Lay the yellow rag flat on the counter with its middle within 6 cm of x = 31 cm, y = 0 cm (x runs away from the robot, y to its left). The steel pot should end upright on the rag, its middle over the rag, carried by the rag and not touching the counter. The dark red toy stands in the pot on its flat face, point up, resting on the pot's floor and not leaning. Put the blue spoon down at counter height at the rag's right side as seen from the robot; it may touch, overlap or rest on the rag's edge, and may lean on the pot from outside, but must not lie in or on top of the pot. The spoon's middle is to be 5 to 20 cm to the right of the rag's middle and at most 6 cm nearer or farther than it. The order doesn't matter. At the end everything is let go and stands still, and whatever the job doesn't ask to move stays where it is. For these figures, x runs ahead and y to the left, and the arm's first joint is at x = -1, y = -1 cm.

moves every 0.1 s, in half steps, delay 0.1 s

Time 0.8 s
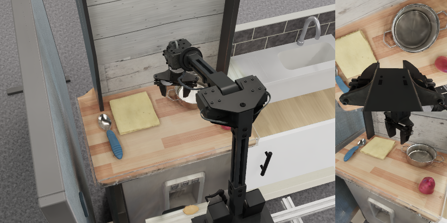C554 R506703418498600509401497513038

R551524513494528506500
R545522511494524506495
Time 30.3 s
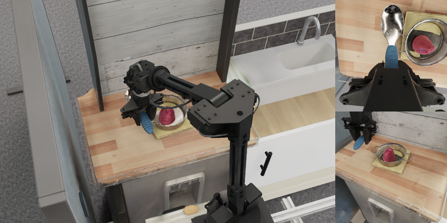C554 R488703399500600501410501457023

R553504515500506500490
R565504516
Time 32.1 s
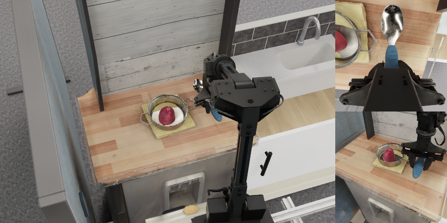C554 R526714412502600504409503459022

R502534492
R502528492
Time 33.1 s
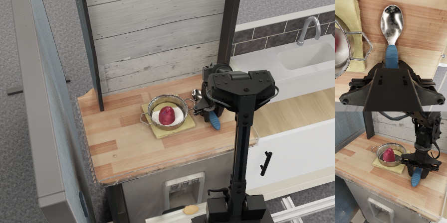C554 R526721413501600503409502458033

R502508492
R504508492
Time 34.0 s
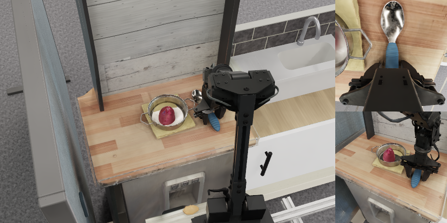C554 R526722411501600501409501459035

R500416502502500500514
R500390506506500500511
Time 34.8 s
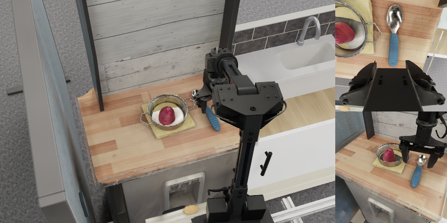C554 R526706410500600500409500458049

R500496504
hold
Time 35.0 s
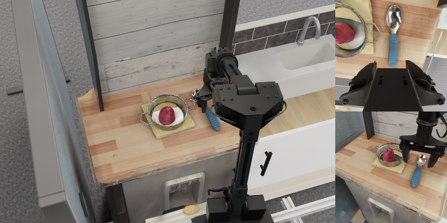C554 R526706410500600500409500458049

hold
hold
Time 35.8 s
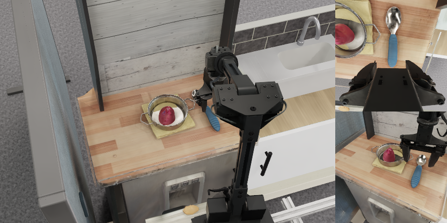C554 R526705411500600500409500458049

hold
hold
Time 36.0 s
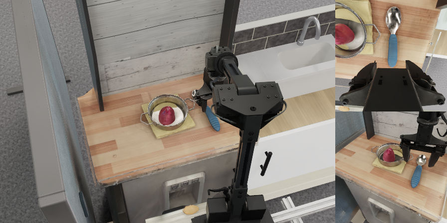C554 R526705411500600500409500458049

hold
hold
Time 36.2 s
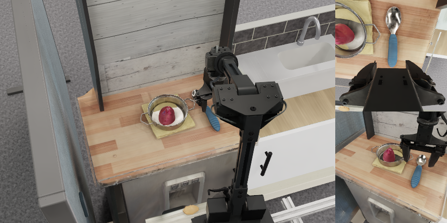C554 R526705411500600500409500458049

done
